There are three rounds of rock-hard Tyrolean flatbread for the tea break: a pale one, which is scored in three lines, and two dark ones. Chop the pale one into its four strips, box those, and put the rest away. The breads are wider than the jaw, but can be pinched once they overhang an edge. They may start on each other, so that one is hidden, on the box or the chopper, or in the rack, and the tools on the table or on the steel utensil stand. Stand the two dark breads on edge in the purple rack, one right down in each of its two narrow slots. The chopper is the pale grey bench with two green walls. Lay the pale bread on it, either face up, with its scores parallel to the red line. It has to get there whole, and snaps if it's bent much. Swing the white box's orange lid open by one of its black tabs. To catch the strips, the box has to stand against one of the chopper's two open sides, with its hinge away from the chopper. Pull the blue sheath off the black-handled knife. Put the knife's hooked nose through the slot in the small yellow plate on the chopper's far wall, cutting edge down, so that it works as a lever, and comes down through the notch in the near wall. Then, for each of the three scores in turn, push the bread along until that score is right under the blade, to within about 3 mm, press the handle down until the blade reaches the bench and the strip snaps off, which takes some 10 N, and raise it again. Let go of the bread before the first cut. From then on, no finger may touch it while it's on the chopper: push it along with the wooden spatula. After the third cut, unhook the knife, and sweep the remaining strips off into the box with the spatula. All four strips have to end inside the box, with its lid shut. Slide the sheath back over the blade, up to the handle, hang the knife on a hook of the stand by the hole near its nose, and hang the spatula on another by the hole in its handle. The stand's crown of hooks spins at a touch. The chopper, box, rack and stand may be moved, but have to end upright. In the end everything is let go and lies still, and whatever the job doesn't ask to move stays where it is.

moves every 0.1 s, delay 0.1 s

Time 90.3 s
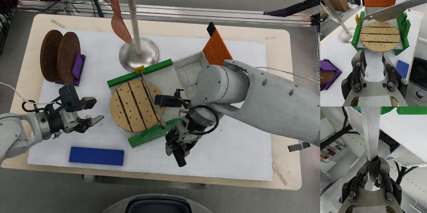C572 R508680279456577454581556515014e595605264 L458692316583539541544500410046e380629226

R499502502 L506470522504495495500
R499502502 L506471522504495495500
R498502503 L506471522504495496500
R498503504 L506470522505495496500
R498503504 L506470521505495495500
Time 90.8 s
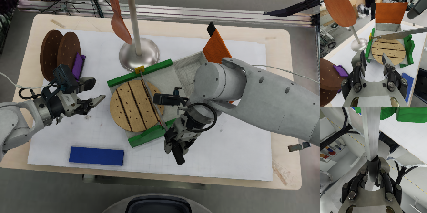C572 R507681280456577453581556515013e593606265 L461678327581529551553502415046e381630228

R498503505 L506471521504495495500
R498502505 L506470522504495495500
R498502504 L506470522504495495500
R499502502 L506470522504495495500e506511506
L506470522504495495500e507513507
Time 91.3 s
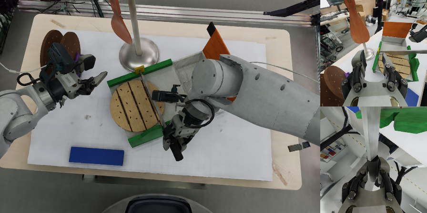C572 R506682282456577453581556515013e591606266 L464664338578518560561502421046e382632231

L505470522504495495500
L505471522504495495500
Re497495500 L505470522504494495500
Re497494500 L505473520504495496500
L503482512503498497500
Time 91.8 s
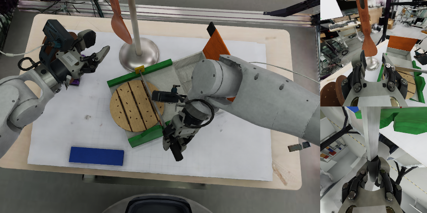C572 R506682282456576453581556515014e591606266 L467650349572508569569501427046e386637235

L502485510502498498500
L502486511502497498500
L503484511502497498500
L501488509501498498500
L501490507
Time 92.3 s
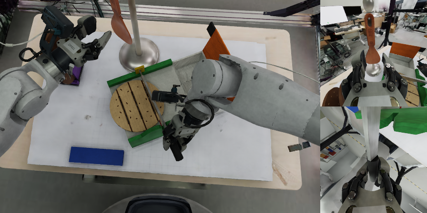C572 R506682282456577453581556515014e590605266 L468643354569503572572501431046e388638238

L501492506501499499500
L501492505501498499500
L501493505501498499500
L502493504
L501494504501499499500
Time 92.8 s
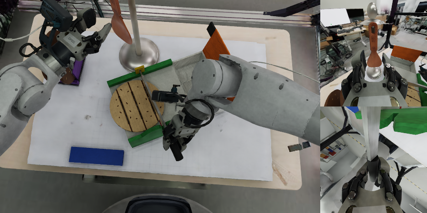C572 R506682282456577453581556515014e590605266 L468639357568501574574500432046e389639240

L499496503e503505501
Re498495500 L500498501
Re498495500
hold
hold
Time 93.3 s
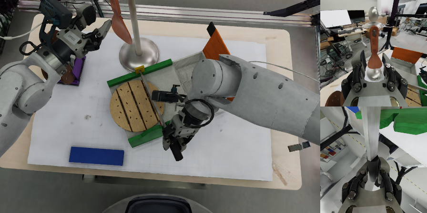C572 R506682282456577453581556515014e590604266 L468638358567499575575500433046e390640240

hold
L501500498501499499500
L501500497502497499500
L501500498
hold
hold
